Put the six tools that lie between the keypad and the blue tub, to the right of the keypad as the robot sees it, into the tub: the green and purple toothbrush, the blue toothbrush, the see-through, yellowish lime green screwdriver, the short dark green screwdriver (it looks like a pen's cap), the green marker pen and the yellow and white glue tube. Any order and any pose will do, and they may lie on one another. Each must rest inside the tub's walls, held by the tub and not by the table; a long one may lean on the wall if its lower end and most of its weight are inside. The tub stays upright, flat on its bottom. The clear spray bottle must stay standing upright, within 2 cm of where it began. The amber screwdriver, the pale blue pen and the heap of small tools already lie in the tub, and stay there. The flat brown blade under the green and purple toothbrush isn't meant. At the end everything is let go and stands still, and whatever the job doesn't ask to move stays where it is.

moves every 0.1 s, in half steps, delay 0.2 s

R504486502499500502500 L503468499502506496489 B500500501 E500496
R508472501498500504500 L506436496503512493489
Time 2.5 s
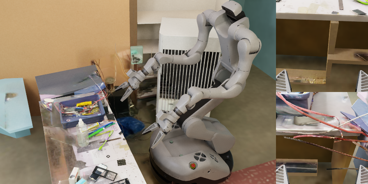C534 R465812700427562473464498593119e608759743 L514820594432568473463499593119e652759636 E500533

R516460502497500507500 L506398490504520491479
R522452505497498507500 L509382489503524488484
R524444503496498509500 L516376481500524489477
R517466500498498506500 L509420484499510491485
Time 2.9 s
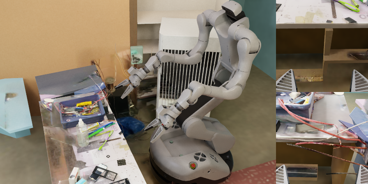C534 R466805701424559472464498593119e611760744 L516807595434573483473498596095e650755626 E500533

R522464500498498506500 L523416475499510482494e504354331
R525446502496498509500 L543390474500512474487e494306323
R528434501495498511500 L570360461500512468487e491262321
R528436501496498509500 L605344450501506460483e493232335
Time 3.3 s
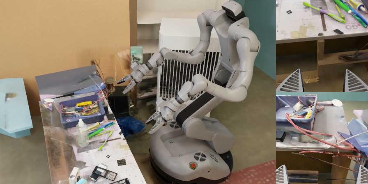C534 R469795702421553470463498593119e616761747 L516794597435576491482496598071e649743607 E500533

R527434502496498509500 L636330436502500451490e495214358
R529434503495498511500 L669328424504490443487e512168375
R530436501495498511500 L698324412505480439492e526136398
R525442502496498509500 L725320393507468436489e542118429
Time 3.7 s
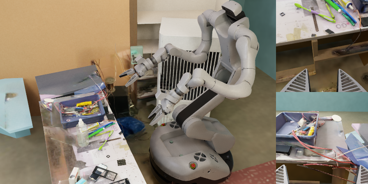C534 R474780702417546468463498593119e622761749 L520783600443582497491497600048e646721591 E500533

R522446500496498509500 L747322369510454433493e558120463
R519460501497498507500 L745328358511444440492e570156492
R515468500 L741334365516438444500e579196513
R507480499 L708354382517440457500e583260519
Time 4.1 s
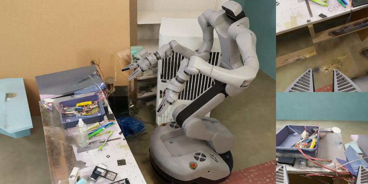C534 R478769703414539466462498593119e626761751 L533772602462592497498503600033e641688581 E500533

R505496498 L671372397516444470500e584316517
R503500497 L628392418516452483500e578370515
R502500496 L576412445511464494500e563416510
R502500496 L522434468505480504500e540458508
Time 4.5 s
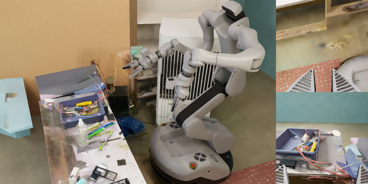C534 R479765704414538466462498593119e628761751 L554762592482598495484502599030e644663582 E500533

R503500497 L493464486500494506500
L496492498
hold
hold
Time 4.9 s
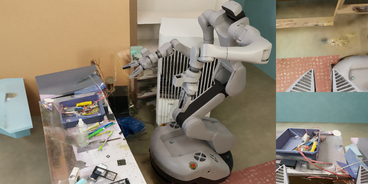C534 R479765703414538466462498592119e627761751 L560752586483599497472498596030e651654583 E500533

B504497500
B508495500
B512492500
B516490500
B518488500
B519487500
B520487500
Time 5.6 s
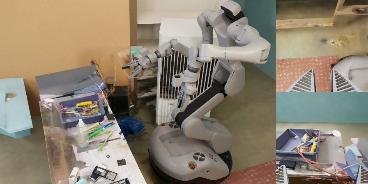C534 R477765703414538465462498592119e625761752 L557752587483599497472498596030e648654584 E500533

B520487500
B520487500
B520487500
B519487500
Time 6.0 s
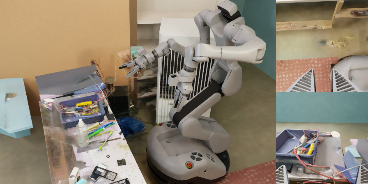C534 R472765704414538465462498592119e620761753 L552752588483599497472498596030e644654584 E500533

B519487500
B519487500
B519488500
B519488500
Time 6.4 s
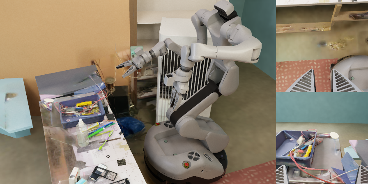C534 R467765705414538465462498592119e615761754 L547752589483599497472498596030e639654585 E500533

B520488500
B520487500
B520487500
B520487500
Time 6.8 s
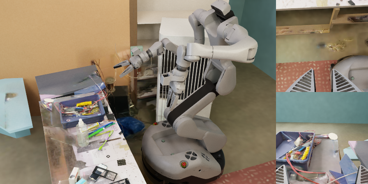C534 R463765706414538465462498592119e611761755 L543752590483599497472498596030e634654586 E500533

B519487500
B519487500
B519487500
B519487500
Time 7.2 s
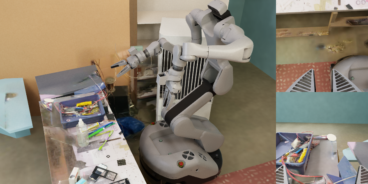C534 R458765707414538465462498592119e606761756 L538752591483599497472498596030e629654587 E500533

B519487500
B519487500
B519487500
B519488500
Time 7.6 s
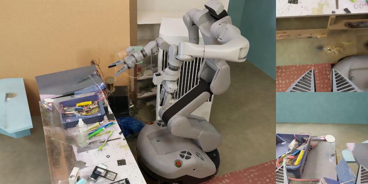C534 R453765708414538465462498592119e601761757 L533752592483599497472498596030e624654588 E500533

B520488500
B520488500
B520487500
B520487500
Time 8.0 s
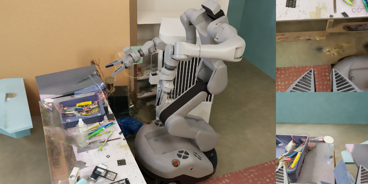C534 R448765709414538465462498592119e596761758 L528752592483599497472498596030e619654589 E500533

B519487500
B519487500
B519487500
B519487500
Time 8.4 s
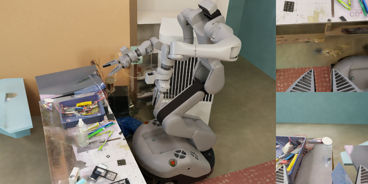C534 R443765710414538465462498592119e591761758 L523752593483599497472498596030e614654590 E500533

B519487500
B519487500
B520487500
B520487500
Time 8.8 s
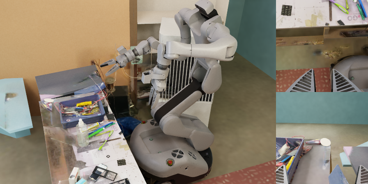C534 R438765711414538465462498592119e586761759 L518752594483599497472498596030e609654591 E500533

B520487500
B520487500
B519488500
B519488500
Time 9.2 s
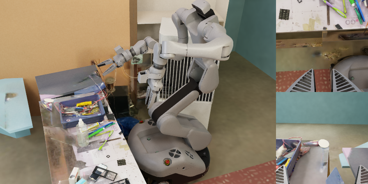C534 R433765712414538465462498592119e581761760 L513752595483599497472498596030e604654592 E500533

B519488500
B519487500
B519487500
B519487500
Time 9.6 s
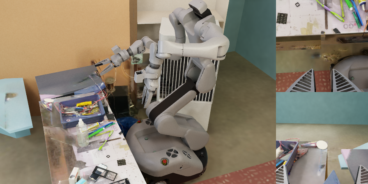C534 R428765713414538465462498592119e576761761 L508752596483599497472498596030e600654593 E500533

B519487500
B520487500
B520487500
B520487500
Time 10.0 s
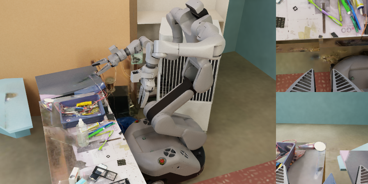C534 R424765714414538465462498592119e571761762 L503752597483599497472498596030e595654594 E500533

B520487500
B519487500
B519487500
B519487500
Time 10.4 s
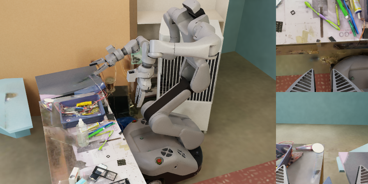C534 R418765715414538465462498592119e566761763 L498752598483599497472498596030e590654595 E500533

B519488500
B519488500
B519488500
B519487500
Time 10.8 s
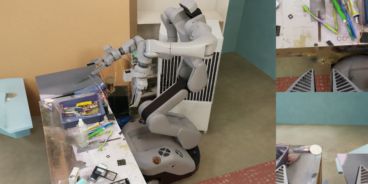C534 R414765716414538465462498592119e562761764 L494752599483599497472498596030e585654596 E500533

B520487500
B520487500
B520487500
B520487500
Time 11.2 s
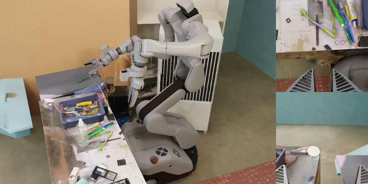C534 R409765717414538465462498592119e557761765 L489752600483599497472498596030e580654597 E500533

B519487500
B519487500
B519487500
B519487500
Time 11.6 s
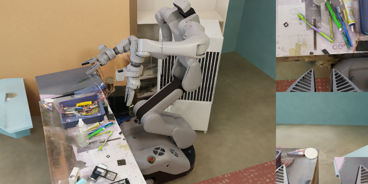C534 R404765718414538465462498592119e552761766 L484752601483599497472498596030e575654598 E500533

B519487500
B519487500
B515490500
B511493500
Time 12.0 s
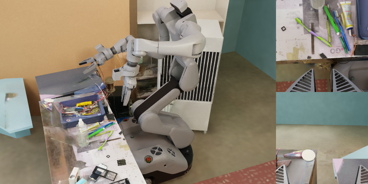C534 R399765719414538465462498592119e547761767 L479752602483599497472498596030e570654599 E500533

B507496500
B505497500
hold
hold
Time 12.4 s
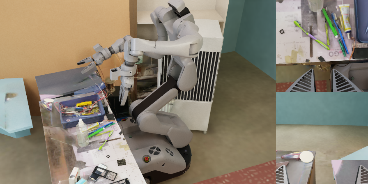C534 R396765719414538465462498592119e544761768 L476752603483599497472498596030e567654599 E500533

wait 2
L493520497499488502500
L485540494498478504500
L477574493498462504500
L469594487496448505500e471508501
L462600487496442505500
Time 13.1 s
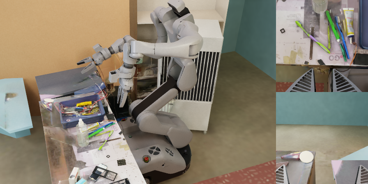C534 R396765719414538465462498592119e544761768 L473758602482598495460498592030e566655599 E500533

L451590489494444509500
L458602492494444504500
L464608494495444502500e400526524
L464584492495454502500
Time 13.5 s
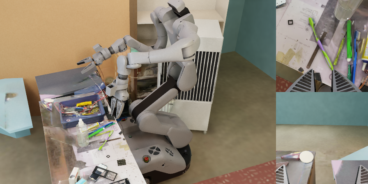C534 R396765719414538465462498592119e544761768 L463777597482597484427498568030e557659600 E500533

L466560493495466502500
L478532500497484501500
L492512503
L494500504
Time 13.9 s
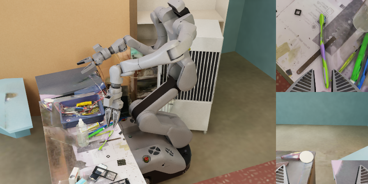C534 R396765719414538465462498592119e544761768 L456793594487596476410499543030e542664604 E500533

L494500504
L496500505
L496500505
L497500503
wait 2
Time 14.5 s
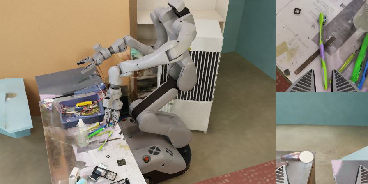C534 R396765719414538465462498592119e544761768 L456793595487596476410499543030e540664604 E500533

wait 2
L498514499
L496528498
L498540495
L497546490
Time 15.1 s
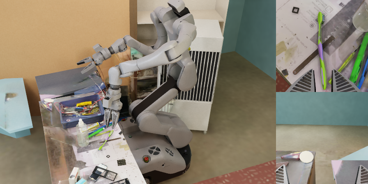C534 R396765719414538465462498592119e544761768 L455795595487596476410498543030e539665605 E500533

L498542488
L500534489
L501526492
L501522492
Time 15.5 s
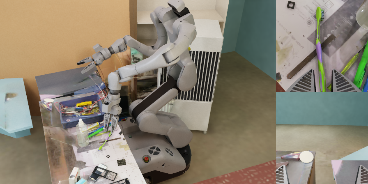C534 R396765719414538465462498592119e544761768 L454802593487596477409498542030e536669606 E500533

L502516494
L504510495
L503506497501500498470
L502504496501500498470
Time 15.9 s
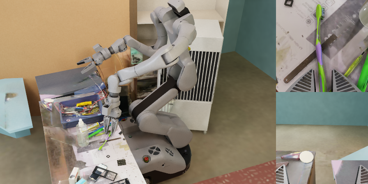C534 R396765719414538465462498592119e544761768 L454806593487596477409498542030e535671606 E500533

L503502499500500500490
L502500501500500500494
L502500501500500500494
L502500501498500499494
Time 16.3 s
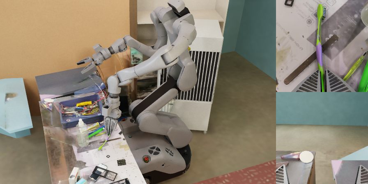C534 R396765719414538465462498592119e544761768 L454806592487596477409498542007e534672606 E500533

L503488503
L504476506
L503454514500506500494
L504438521498512499494
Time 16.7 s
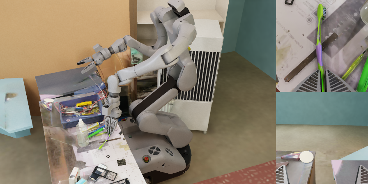C534 R396765719414538465462498592119e544761768 L454805593488596477409499542007e535671606 E500533

L502428538497526497494
L499426549496538494494
L498436547494536493494
L498448538493530495494e500450517
